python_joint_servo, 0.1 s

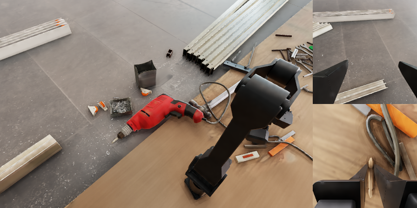R joints -71 102 55 -40 11 71, 64 -527 14, -16 -13 -98, -61 80 0, 11. L joints 0 70 74 -43 1 0, 356 230 295, 77 -1 -64, 0 -100 1, 86. Camera -81 -45 651, 53 -27 -81, -46 -89 0
right.servo_j([-1.247, 1.773, 0.967, -0.694, 0.198, 1.234])
right.gripper.move(0.011)
left.servo_j([0.008, 1.225, 1.290, -0.759, 0.019, -0.003])
left.gripper.move(0.086)

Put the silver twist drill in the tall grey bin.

right.servo_j([-1.247, 1.769, 0.968, -0.698, 0.196, 1.234])
right.gripper.move(0.008)
